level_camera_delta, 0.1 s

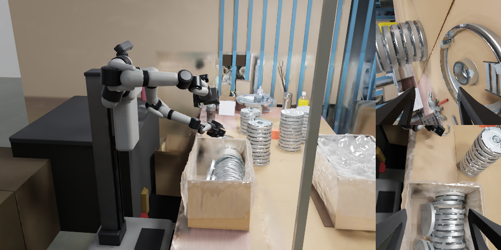R 94 460 1530, 20 70 68, 98 -17 -10, 69. L 221 814 2093, 71 47 52, -40 88 -26, 48. Camera 889, 0 34 94, 100 0 0

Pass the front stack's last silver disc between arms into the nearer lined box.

R500500500500500500501 L533499504500498498502
